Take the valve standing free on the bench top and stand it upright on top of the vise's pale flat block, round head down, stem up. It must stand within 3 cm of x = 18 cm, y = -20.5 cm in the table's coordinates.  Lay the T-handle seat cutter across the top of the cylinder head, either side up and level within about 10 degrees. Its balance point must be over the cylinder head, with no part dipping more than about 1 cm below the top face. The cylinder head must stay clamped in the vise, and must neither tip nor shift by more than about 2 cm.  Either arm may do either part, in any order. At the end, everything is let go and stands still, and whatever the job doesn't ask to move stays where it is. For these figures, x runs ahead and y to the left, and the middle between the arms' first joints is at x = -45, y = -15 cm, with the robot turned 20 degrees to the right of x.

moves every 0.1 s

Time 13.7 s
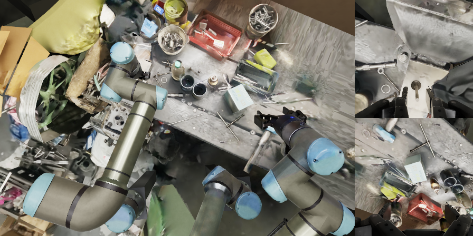C584 R581704278496588547401502487088 L451764321500600500401500514038

L501482500500500500512
L501481500
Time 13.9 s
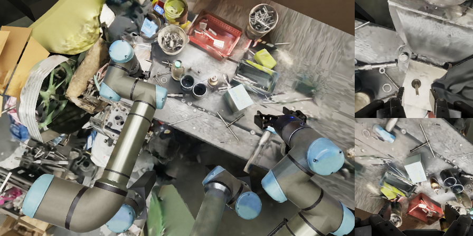C584 R581704278496588547401502487088 L451761321500600500401500514044

L500481500
L500481500
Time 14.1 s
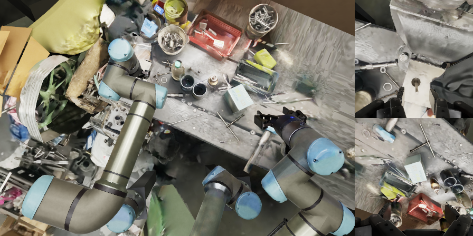C584 R581704278496588547401502487088 L451759321499600499401500514044

L500481500
L500485500
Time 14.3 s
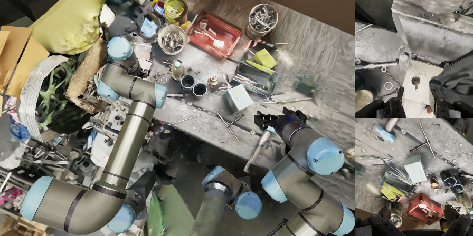C584 R581704278496588547401502487088 L451755321499600500401500514044

L500491500
L500496501
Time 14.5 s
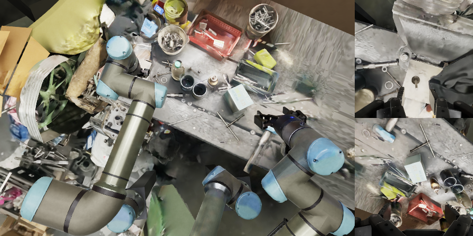C584 R581704278496588547401502487088 L451754321499600500401500514044

L500498501
hold
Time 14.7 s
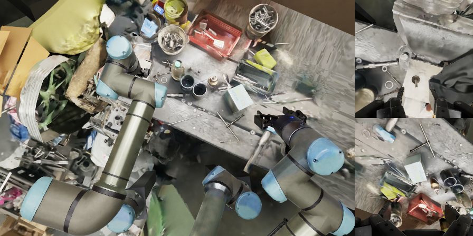C584 R581704278496588547401502487088 L451754321500600500401500514044

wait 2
L490496498500499499500
L462486493500496500500
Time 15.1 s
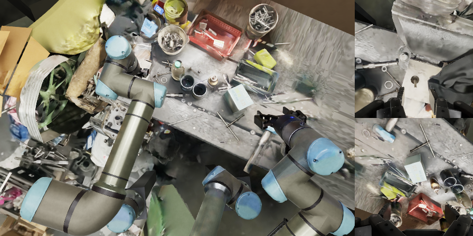C584 R581704278496588547401502487088 L449753320500600500401500513044

L423472484500491500500
L388460469500487500500
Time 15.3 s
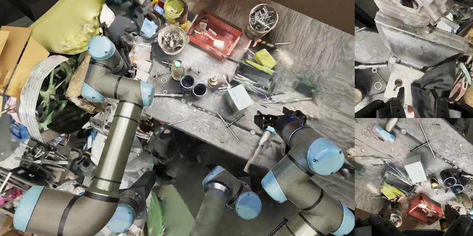C584 R581704278496588547401502487088 L439749318500600499400500509044

L366451450501484500500
L411467462501489500500
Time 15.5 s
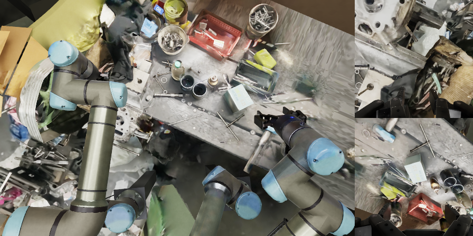C584 R581704278496588547401502487088 L415741311500600500400500500044

L410466448500488500500
L402463429499486500500
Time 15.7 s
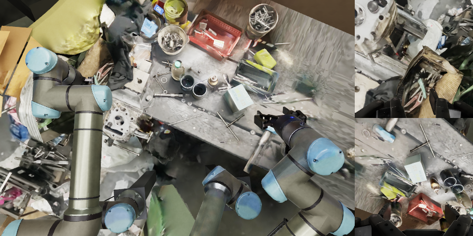C584 R581704278496588547401502487088 L396733299500600500400500490044

L415466437500488500500
L429468432501488500500
